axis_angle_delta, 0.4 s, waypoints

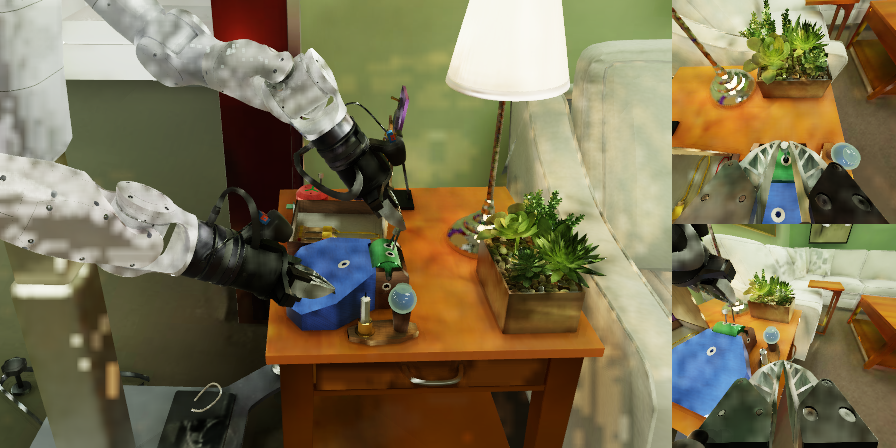R 488 -205 140, 81 31 -50, 36 -93 -1, 7. L 608 -13 152, 57 6 -82, 7 -100 -3, 11. Camera 527 -976 681, -2 87 -49, 100 3 0

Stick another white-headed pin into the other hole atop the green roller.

right position: 0.0 0.0 0.0; rotation: 0.79 -0.62 0.04 0.1; gripper: 0.7
left position: -0.4 -0.1 -1.1; rotation: 0.39 0.77 -0.51 0.4; gripper: 0.0
